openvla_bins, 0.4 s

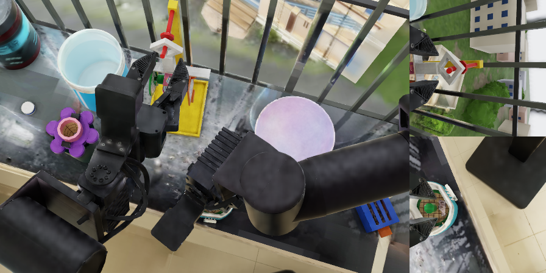R 16 114 862, 0 29 96, -78 -60 18, 28. L -61 -110 711, 25 -73 63, 96 26 -8, 38. Camera 891, 0 -29 -96

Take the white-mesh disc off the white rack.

128 128 128 128 128 128 69 112 155 130 119 124 122 94
